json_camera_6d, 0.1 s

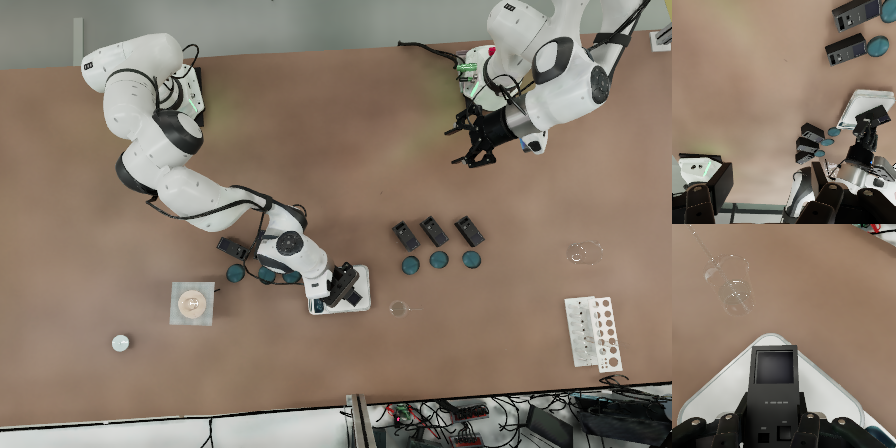R 31 207 1439, 42 45 79, -65 76 -9, 41. L 284 -187 1144, -60 22 77, 22 97 -10, 68. Camera 1525, 0 -11 -99
{"right": {"position": [0.031, 0.207, 1.439], "rotation": [0.638, 0.472, -0.608, -0.648, 0.756, -0.093], "gripper": 0.041}, "left": {"position": [0.284, -0.187, 1.144], "rotation": [0.769, -0.106, 0.630, 0.217, 0.971, -0.102], "gripper": 0.068}}

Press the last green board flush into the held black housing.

{"right": {"position": [0.032, 0.201, 1.452], "rotation": [0.651, 0.473, -0.593, -0.634, 0.769, -0.083], "gripper": 0.001}, "left": {"position": [0.284, -0.187, 1.144], "rotation": [0.770, -0.105, 0.630, 0.217, 0.971, -0.102], "gripper": 0.068}}
